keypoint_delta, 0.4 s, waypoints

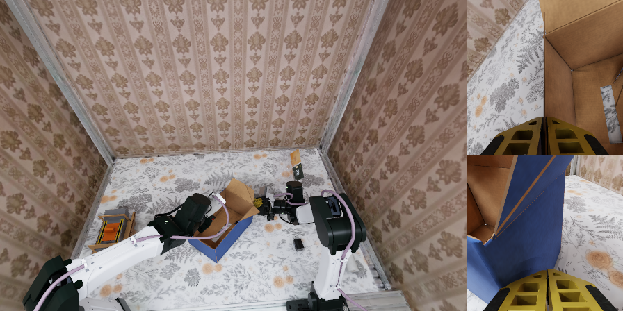R 70 807 457, -96 23 19, 20 4 98, 0. L -108 715 400, 20 64 74, 67 46 -58, 3. Camera 896, -1 74 67, 100 1 0

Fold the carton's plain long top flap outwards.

R492486489499496501499495501 L500500500497498503503502497
